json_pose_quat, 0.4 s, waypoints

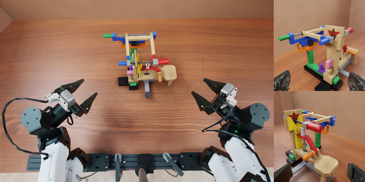R 265 -205 203, 71 70 -3, 70 -71 0, 69. L 259 202 221, 71 -70 -1, -70 -71 -6, 69. Camera 62 30 787, 31 0 -95, -1 -100 0
{"right": {"position": [0.265, -0.205, 0.203], "rotation": [0.263, -0.664, -0.271, -0.645], "gripper": 0.069}, "left": {"position": [0.259, 0.202, 0.221], "rotation": [0.245, 0.649, -0.291, 0.659], "gripper": 0.069}}

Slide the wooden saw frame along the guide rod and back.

{"right": {"gripper": 0.070}, "left": {"position": [0.256, 0.202, 0.207], "rotation": [0.257, 0.662, -0.274, 0.648], "gripper": 0.070}}
